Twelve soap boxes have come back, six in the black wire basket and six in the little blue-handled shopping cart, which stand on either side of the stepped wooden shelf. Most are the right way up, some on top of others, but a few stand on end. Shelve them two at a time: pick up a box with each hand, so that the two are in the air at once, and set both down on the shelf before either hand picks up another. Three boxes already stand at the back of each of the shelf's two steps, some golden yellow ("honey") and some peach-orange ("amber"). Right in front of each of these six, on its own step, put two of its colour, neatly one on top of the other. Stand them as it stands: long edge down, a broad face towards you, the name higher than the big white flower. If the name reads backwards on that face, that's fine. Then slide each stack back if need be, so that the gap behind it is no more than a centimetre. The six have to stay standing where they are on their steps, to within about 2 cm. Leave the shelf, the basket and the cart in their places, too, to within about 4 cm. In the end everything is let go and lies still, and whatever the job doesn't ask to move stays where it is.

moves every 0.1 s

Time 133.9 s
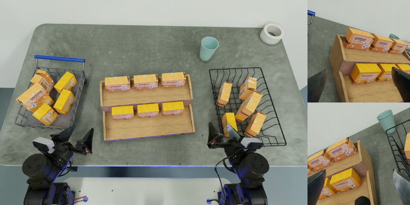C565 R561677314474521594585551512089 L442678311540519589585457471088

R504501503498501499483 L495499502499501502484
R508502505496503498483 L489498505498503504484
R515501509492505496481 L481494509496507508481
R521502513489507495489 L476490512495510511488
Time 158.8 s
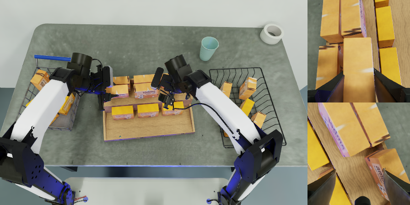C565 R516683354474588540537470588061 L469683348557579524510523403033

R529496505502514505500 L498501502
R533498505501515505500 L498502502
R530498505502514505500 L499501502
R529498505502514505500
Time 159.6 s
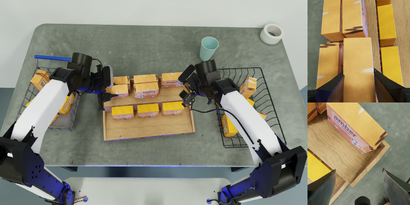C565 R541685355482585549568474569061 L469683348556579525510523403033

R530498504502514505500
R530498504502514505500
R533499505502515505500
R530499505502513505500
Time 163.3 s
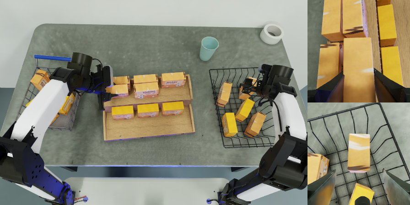C565 R610693360514583554597499476061 L469683348556579525510523403033

hold
hold
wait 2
L502505500500501499490
L504511501
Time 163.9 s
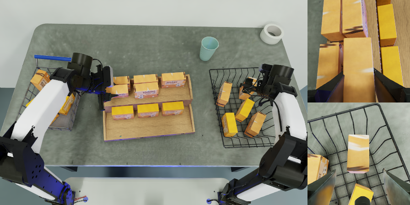C565 R610693360515583554597499476061 L469684348555579525510523403033

L505513502500501498490
L505511503
L504507503
L504506502
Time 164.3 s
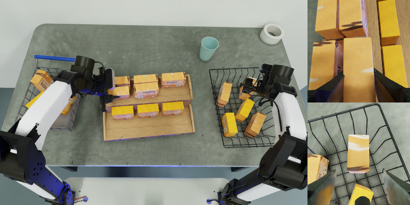C565 R610692360515583554597499476061 L470688349556579524510523403033

L503504501
L503503500
L502501500500501498514
L502501500500501498513
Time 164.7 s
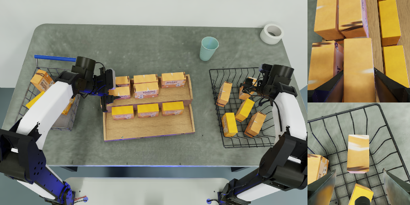C565 R610692360515583554597499476061 L470689350557578525510523403040

L501501499499501499509
L500502499
L500502498
L500502498
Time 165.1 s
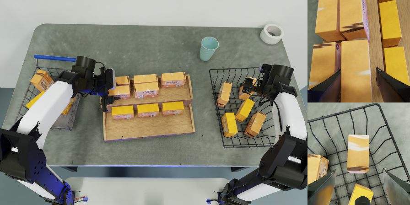C565 R610692360515583554597499476061 L470689350557578525510523403045

L500495498
L500487499
L494481500499496498500
L488479500499492497500
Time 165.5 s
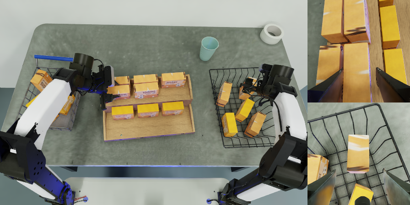C565 R610692360515583554597499476061 L469684350558578525513522403045

L476483499499488497500
L467487500499485496500
L470493500499487497500
L470495502500488497517
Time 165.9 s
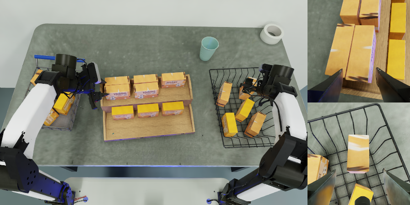C565 R610692360515583554597499476061 L458680350556576533529519406049

L467496502500487496517
L464496503500487496509
L465496504501487496500
L464498505501487496500
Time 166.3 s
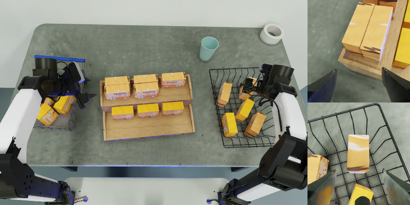C565 R610692360515583554597499476061 L444680351553574542546517413061

L464498505501487496500
L463498505500487497500
L463498506500487497500
L463499506500487497500
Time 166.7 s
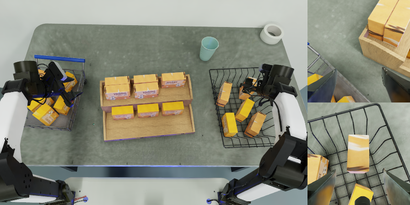C565 R610692360515583554597499476061 L429680352548572551562514422061

L462500506500487496500
L462501505500487496500
L462501505500487496500
L463501506500488497500
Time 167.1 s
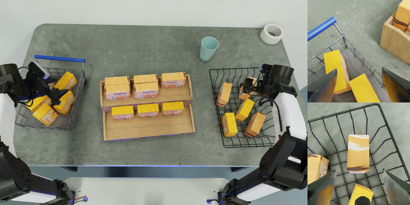C565 R610692360515583554597499476061 L414681354542570558575509434061

L462501506500487497500
L462500506500487497500
L461499507500487497500
L463499506500488497500
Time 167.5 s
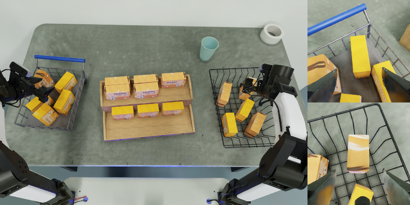C565 R610692360515583554597499476061 L400681356535569563585505448061

L468500505500489497500
L479500504501493498500
L482499504501494499500
L483498504501494499500
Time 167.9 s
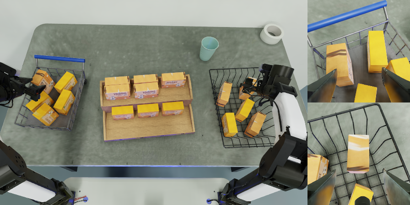C565 R610692360515583554597499476061 L391682357531568567590502456061

L484499504500494499500
L487500503500496499500
L488500502500496500500
L491499502
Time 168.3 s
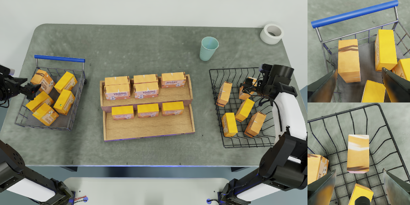C565 R610692360515583554597499476061 L387682357528568568592500461061

L492499503501497501500
L491500502500497500500
L489500502500497500500
L491500501
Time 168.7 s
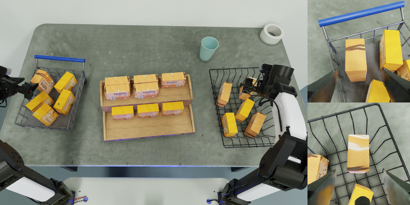C565 R610692360515583554597499476061 L384682358527567569593500464061

L495500501
L498500501
hold
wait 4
R500505502 L500504502500498500500
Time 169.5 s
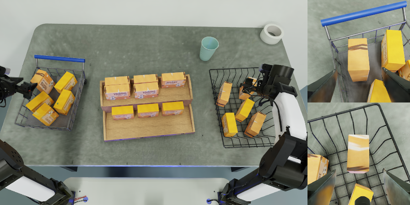C565 R610693360515583554597499476061 L383682358526567569594500465061

R500510504 L501508505
R501519509501500500500 L503515510500498500500
R501526511502501500500 L503520513501497500500
R501524511 L503521513
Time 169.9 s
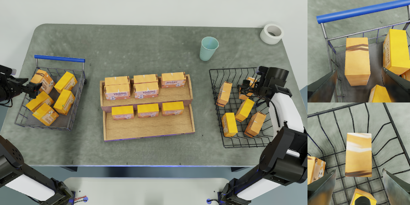C565 R610700363514583554597499475061 L385688362526567570594499467061

R502520511 L501517512
R502514509 L501512510
R501513506 L500510507
R500509504 L500507505
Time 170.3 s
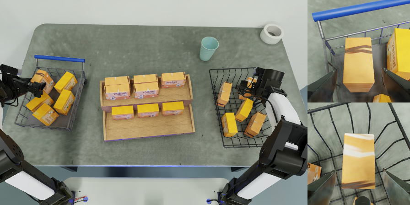C565 R611705365515582555597499475061 L385693365525566570595499467061

R500508503 L500506503
R499505502501500500460 L500504502500499500460
R499503501501500500460 L499503501500499500460
R499502501500500500472 L499502501500499500472
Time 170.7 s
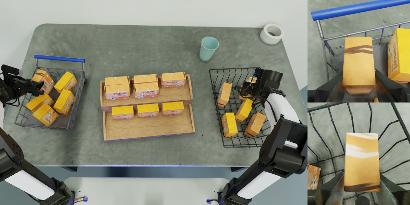C565 R611706366515582556597499475034 L386694365525566571595498468034

R500501501500500500485 L499501500500500501486
R500501500500500500486 L499501500500500501486
R500501500500500500486 L499501500500500501487
hold
R500496500 L499496500
R500491500 L499491500
R500481500 L499481500
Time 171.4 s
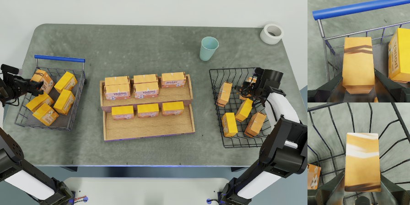C565 R611706366514582555597499475033 L385693365524567570595498469033

R500472501 L501472500
R500476502 L501477501
R500488501 L502488500
R500497500 L502495499
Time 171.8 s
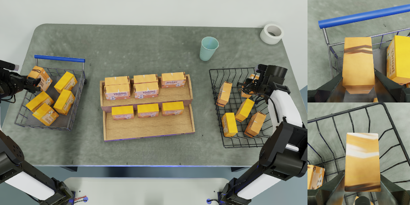C565 R611700366514582555597499475033 L385688366524567570595499469033

R500496501 L502495500
R500495501 L502494500
R500496501 L501494500
R500496501 L501495500
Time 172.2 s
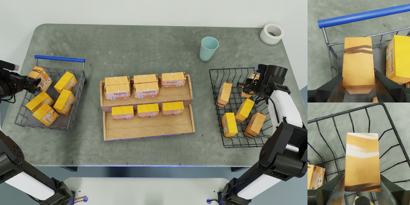C565 R611700366515582555597499475033 L385687365524567570595499469033

R500497501 L501496501
R500498501 L501497501
L501497501
hold
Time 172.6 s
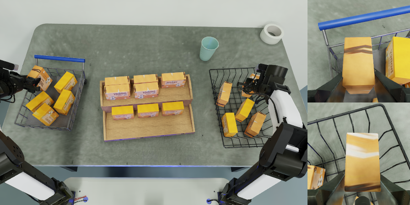C565 R611699366515582555597499475033 L385687365525567570595499468033

hold
hold
hold
R497496501499501502490 L502497502498498498490
R494492501498502503490 L503493503496496497490
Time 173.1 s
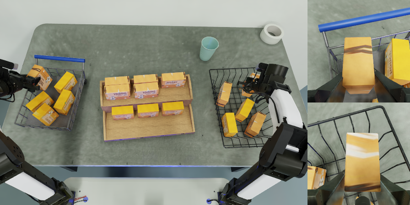C565 R611698367514582556597500475033 L386685366525567570595498469033

R486485500495505506490 L506487505492492494490
R480482498492507508490 L508484505488488492490
R473479495489508511490 L512483504486485490490
R470481491487509513490 L513485500484484489490
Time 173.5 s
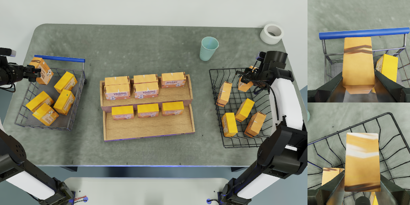C565 R603687368510587549594507468033 L390676369523572566597486482033

R468486487486510514490 L515490496483484488490
R466490485486511514490 L516493494483484489490
R477498487489507509490 L511500494488489493490
R476499486489507509490 L512500494489489493490
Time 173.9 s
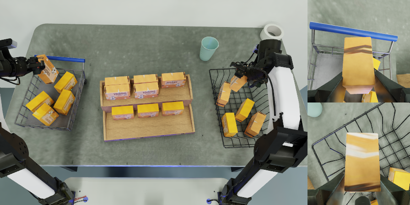C565 R592681365502593537589515457033 L396671368523579557596472500033

R471497486488509511490 L514498493487486492490
R476499488491506509490 L512498495490489494490
R474500487490506509490 L513501493489489493490
R471499486489508510490 L515502491486487492490
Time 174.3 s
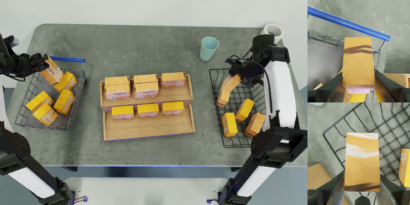C565 R582678362495596529584520449033 L402668366524583551592464516033

R476500488491507508490 L513502493489490494490
R474501486490507509490 L514502492489489494490
R471500485488509510490 L516502491487486493490
R475501487490506509490 L513502493490490495490
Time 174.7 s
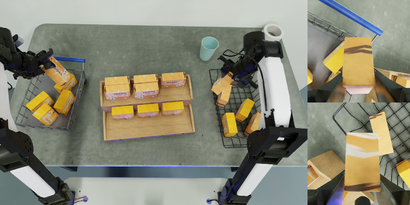C565 R572676358486597521577524440033 L409667364526586544585458532033

R473501487489506509490 L514503492489489494490
R470500486488508510490 L516502492487487493490
R474501487490506508490 L514503493489490494490
R474501486489507509490 L514504492488489494490
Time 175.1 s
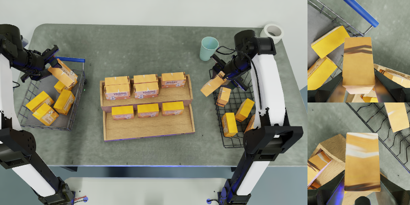C565 R562674355477596513569526433033 L415666362529588537576455546033

R470500486488509510490 L517503491487487493490
R475501487490506509490 L515503492489490495490
R473500487489506509490 L515502491488489494490
R470499487488508510490 L518502491487487492490
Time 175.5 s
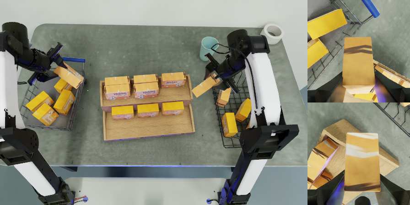C565 R552673352468594507561526425033 L422665359533589530565455561033

R474501488490506508490 L515503492489491494490
R473500488489507509490 L516503492489490494490
R470499488487509510490 L518503491486487493490
R475500489489506508490 L515503493489490494490
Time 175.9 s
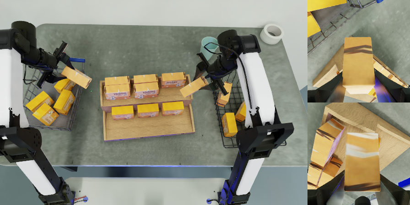C565 R541671350458591502552526418033 L429664357539589524553458574033

R474498490489506509490 L516504492488489494490
R470497492487508510490 L518503492486487493490
R461495492485509513490 L525503491484486490490
R460495493484510514490 L526504491483485490490
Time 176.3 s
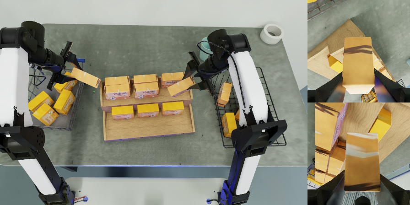C565 R529669348446584496541522411033 L438664355546587517536464586033

R462495497484510513490 L524506493483484490490
R462496501485510513490 L524508494483484490490
R462499505485510513490 L524510495483484490490
R463501508485510513490 L523510497484485491490
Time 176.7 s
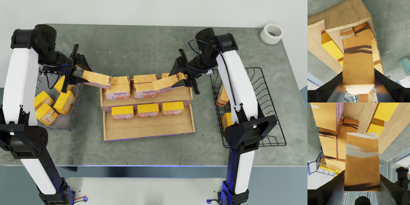C565 R515667350433574492527514405033 L447666353555583510515478596033

R475502506489507509490 L514507498489490495490
R479503505490506508490 L512506499491491495490
R480504506490505508490 L512508498490490495490
R479505506490505508490 L514507498490491495490
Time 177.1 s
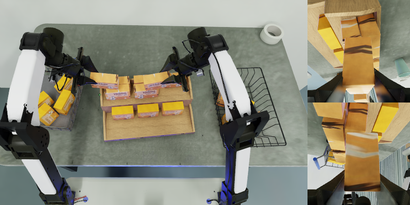C565 R507667354426567492519508402033 L453668353561579508503487599033

R485505502492503506490 L509504498493493497490
R488503501493503505490 L507505498494494497490
R489505501493502504490 L506505498494495498490
R489505501493502504490 L507505498494496498490
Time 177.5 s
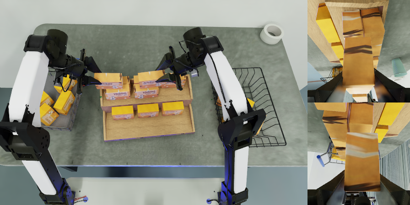C565 R503668356423563492514506401033 L456668353564577508496493600033

R490505500493502504490 L506505498495496498490
R491504500494501504490 L505505498495496498490
R491504500494501504490 L504504498495496498490
R491505500494501504490 L505504498495496498490
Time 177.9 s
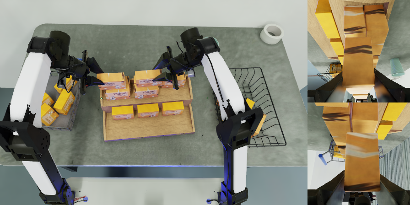C565 R500668357421560493512504401033 L458669353566575508492497600033

R493504499494501503490 L504504498496497499490
R495505497494500502490 L502503498497498500490
R497505496495500502490 L500502498
R498504497496500502490 L499502497
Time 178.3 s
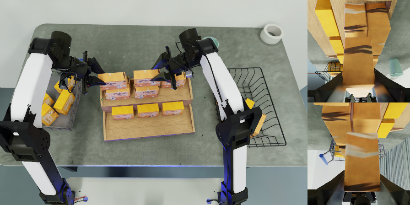C565 R499669358420559492511502401033 L459670353567574508490498599033

R498502497496499501490 L499503497
R499500496496499502490 L499503497
R499502496496499501490 L499502498
R500504498 L499502498
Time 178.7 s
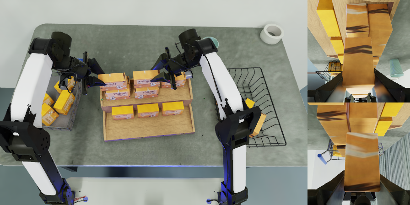C565 R499669357419558490511499401033 L459670353567574507489500599033

hold
hold
hold
hold
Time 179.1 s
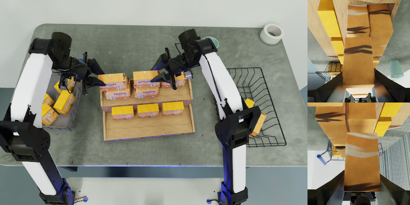C565 R499669357419558490511498401033 L459670352566575507489500599033

hold
hold
R499503499501500500490 L502503500
R499506499502499501490 L505505501
R498507500 L506507502
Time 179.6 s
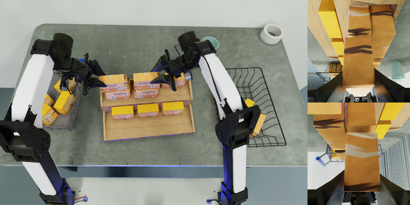C565 R499672356419558489512498401033 L460672352566575506489501599033

R498505500503499501490 L504508502
R498503499503500501490 L502507502
R499502499 L501505502
R499501500 L501503502
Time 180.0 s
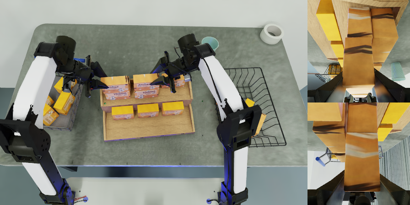C565 R499674356419557490512500401033 L461675352566575506489501599033

R499502500 L501502502
R499502500501500499514 L501501502501501500514
R500502500500500499513 L501501502501501500513
R500502500500500499509 L500501501501500500509
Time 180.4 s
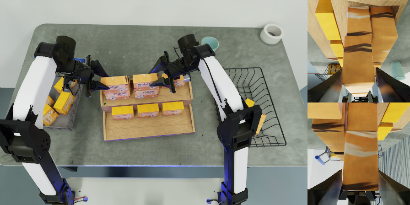C565 R498673356418556490513501401045 L461674352566574507489500599044

R501502501 L500503501
R501504501 L500502501
R501504501
R501499501 L500494501
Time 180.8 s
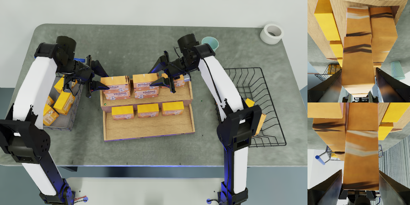C565 R498673356418557490513501401045 L461674353566574507489500599044

R501494500 L500486501
R502484500501500499500 L497482498502504503500
R503479499501499498500 L495482495503508505500
R513482493502496496500 L490488490505513507500
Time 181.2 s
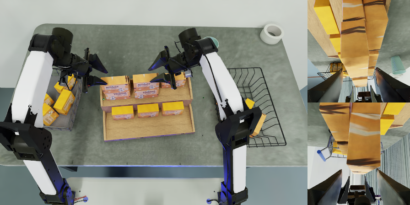C565 R499666356419558490514503401045 L460666353565576508496494600045

R522489488503494494500 L486494485506516508500
R532499484503492493507 L481501483507517509517
R535504482504491493507 L479505483508518509517
R524504487504494495500 L486504489506512506509
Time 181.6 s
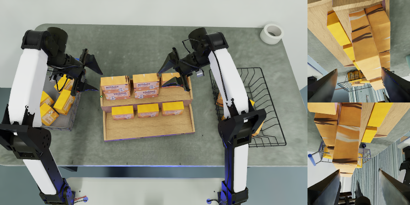C565 R509666351425564485523505403051 L454665348558581502516486598060

R522508488505493495500 L486505490506512506500
R525515487506492494500 L484508489507514507500
R522514490505494494500 L485507491506511506500
R522514492506493494500 L485508493507512506500
